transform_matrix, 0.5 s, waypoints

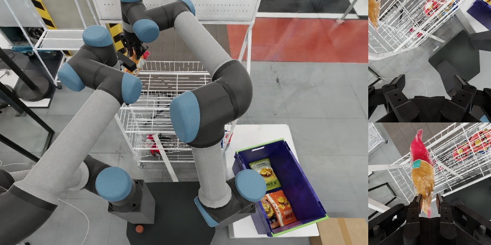R 552 222 307, 6 14 -99, -48 -86 -15, 27. L 321 251 303, -2 0 -100, -66 -75 1, 85. Camera -198 6 1024, 49 -1 -87, 1 -100 2
right matrix: 0.875 -0.481 0.055 0.552 -0.484 -0.863 0.144 0.222 -0.022 -0.153 -0.988 0.307; gripper: 0.027
left matrix: 0.752 -0.659 -0.018 0.321 -0.660 -0.752 -0.003 0.251 -0.011 0.014 -1.000 0.303; gripper: 0.085

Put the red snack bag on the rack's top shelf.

right matrix: 0.724 -0.534 0.437 0.473 -0.690 -0.550 0.471 0.163 -0.011 -0.642 -0.767 0.197
